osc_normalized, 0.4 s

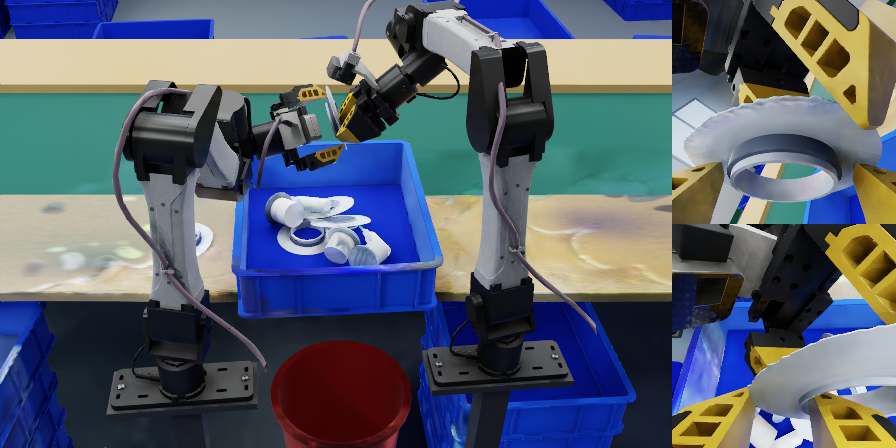R 319 -32 248, -3 76 -64, 100 -2 -6, 31. L 353 -12 244, 28 -96 10, -56 -25 -79, 79. Camera -766 83 857, 80 -8 -59, -9 -100 0

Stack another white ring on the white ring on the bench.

[0.000, 0.000, 0.000, 0.000, 0.000, 0.000, 0.39, 0.000, 0.000, 0.000, 0.000, 0.000, 0.000, -0.68]
